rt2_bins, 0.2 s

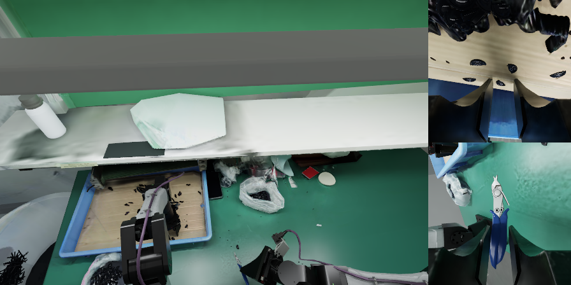R 92 -5 97, 54 65 -54, -19 -52 -83, 23. L 264 249 30, -9 -1 -100, 29 -96 -2, 26. Camera -29 120 866, 67 -9 -73, -14 -99 0

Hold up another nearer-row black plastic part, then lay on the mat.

0 128 128 128 128 128 128 255 128 128 128 128 128 128 175
